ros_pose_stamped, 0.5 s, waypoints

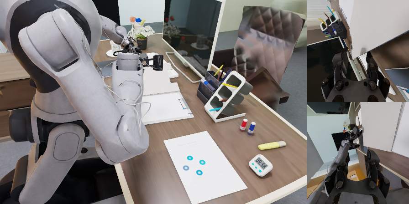R 295 102 240, 42 83 -38, -17 -34 -93, 50. L 401 374 105, 39 -76 -53, -24 47 -85, 50. Camera 51 -771 675, 27 76 -59, 94 -35 -1
right_pose: {position: {x: 0.2955, y: 0.1019, z: 0.2403}, orientation: {x: -0.807, y: 0.191, z: -0.130, w: 0.543}}
right_gripper: {position: 0.0498}
left_pose: {position: {x: 0.4007, y: 0.3743, z: 0.1052}, orientation: {x: -0.206, y: 0.849, z: -0.473, w: 0.115}}
left_gripper: {position: 0.0500}

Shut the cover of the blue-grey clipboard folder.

right_pose: {position: {x: 0.2955, y: 0.1019, z: 0.2403}, orientation: {x: -0.807, y: 0.191, z: -0.131, w: 0.543}}
right_gripper: {position: 0.0502}
left_pose: {position: {x: 0.3963, y: 0.3449, z: 0.1701}, orientation: {x: -0.158, y: 0.842, z: -0.506, w: 0.096}}
